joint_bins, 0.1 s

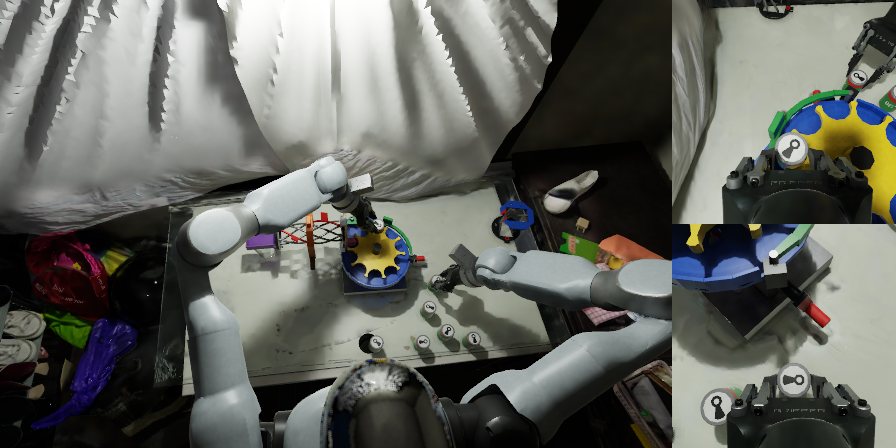R joints -120 -36 41 111 88 -19 -5, 405 -293 50, 25 24 -94, 71 -70 0, 40. L joints -36 -78 95 -67 -76 25 44, 553 -113 170, 0 -49 -87, -100 0 0, 40. Camera 14 46 1230, 46 -3 -89, -8 -100 0

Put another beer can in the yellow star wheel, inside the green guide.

138 130 125 131 128 123 125 0 128 128 128 128 128 128 128 130
